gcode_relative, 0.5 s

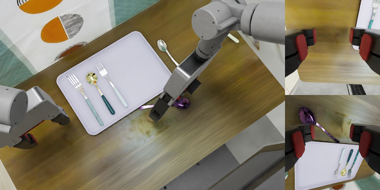R 346 -58 72, -8 36 -93, -21 91 36, 106. L 493 318 108, 0 0 -100, 0 -100 0, 106. Camera 222 128 1032, 20 -14 -97, -56 -83 0

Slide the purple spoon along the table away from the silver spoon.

T1 G91 G1 X8.1 Y10.8 Z0.1 A0.8 B0.3 C0.8 S105.9
T2 G91 G1 X0.0 Y0.0 Z0.0 A0.0 B0.0 C0.0 S106.0
